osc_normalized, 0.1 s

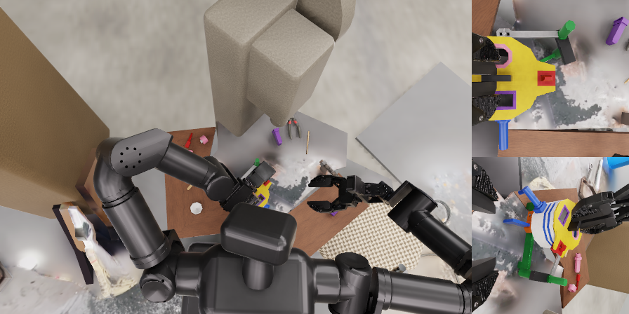R 280 -199 181, 6 82 -57, 100 -8 0, 54. L 265 7 186, 23 -22 -95, -68 -73 1, 8. Camera 20 58 1302, 32 1 -95, 6 -100 1

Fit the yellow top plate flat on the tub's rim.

[0.000, 0.000, 0.000, 0.000, 0.000, 0.000, -0.33, 0.000, -0.003, -0.005, 0.019, 0.018, -0.001, 1.00]
